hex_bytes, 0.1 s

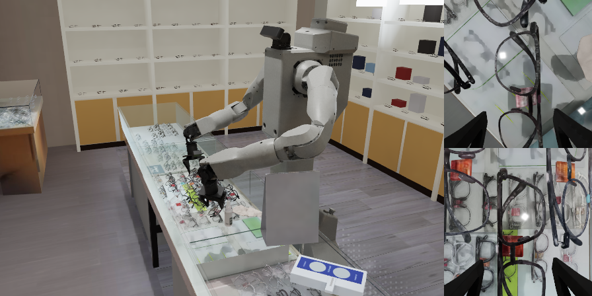R -141 845 1956, 16 91 -39, -94 2 -34, 64. L -32 840 1563, 14 95 29, 94 -3 -35, 61. Camera 877, 0 34 94, 100 0 0

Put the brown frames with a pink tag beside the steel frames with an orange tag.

80080080080080080045B80B7F980880080080051B
